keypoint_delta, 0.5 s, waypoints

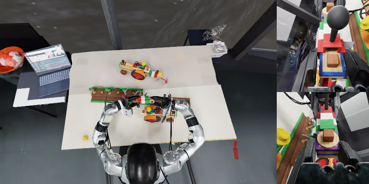R 63 781 259, -96 16 24, 0 -84 54, 31. L -17 783 262, 89 23 40, 2 84 -53, 37. Camera 1031, -2 93 37, 100 2 0

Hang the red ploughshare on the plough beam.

R500500500500488508500511493 L505500500500490507500509495
